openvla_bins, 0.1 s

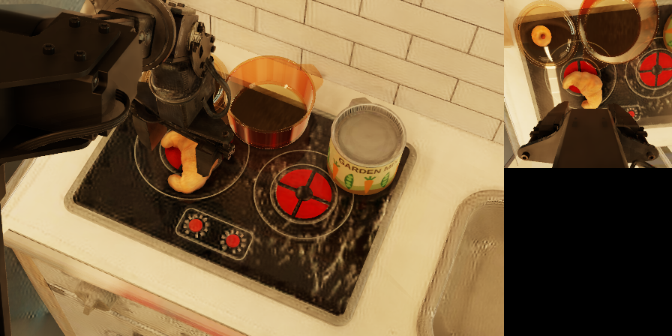R -60 -21 719, 0 47 88, 86 45 -23, 45. Camera 681, 0 -48 -88

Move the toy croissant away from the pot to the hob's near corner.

128 131 131 127 128 128 221
